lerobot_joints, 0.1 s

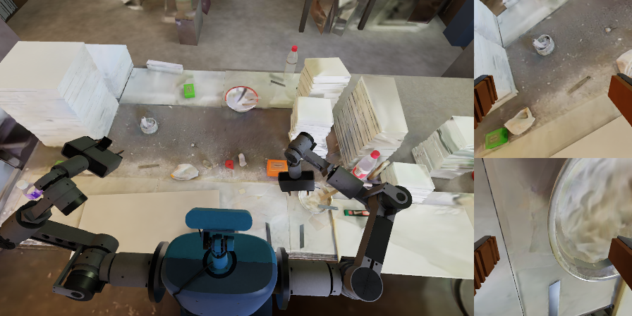R joints 24 66 -76 91 111 55, 357 -304 88, -3 -28 -96, -6 -96 28, 68. L joints -78 23 -116 -102 101 -18, 370 403 371, 77 0 -64, -35 -84 -41, 68. Camera -103 -46 1084, 53 2 -85, 4 -100 1
{"right_j1.pos": 23.8, "right_j2.pos": 66.4, "right_j3.pos": -76.1, "right_j4.pos": 91.0, "right_j5.pos": 111.5, "right_j6.pos": 54.6, "right_grip.pos": 100, "left_j1.pos": -77.8, "left_j2.pos": 23.0, "left_j3.pos": -116.1, "left_j4.pos": -102.5, "left_j5.pos": 100.6, "left_j6.pos": -17.9, "left_grip.pos": 100}

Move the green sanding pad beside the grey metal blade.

{"right_j1.pos": 25.4, "right_j2.pos": 62.1, "right_j3.pos": -75.4, "right_j4.pos": 96.1, "right_j5.pos": 109.7, "right_j6.pos": 56.3, "right_grip.pos": 100, "left_j1.pos": -77.8, "left_j2.pos": 23.0, "left_j3.pos": -116.1, "left_j4.pos": -102.5, "left_j5.pos": 100.6, "left_j6.pos": -17.9, "left_grip.pos": 100}
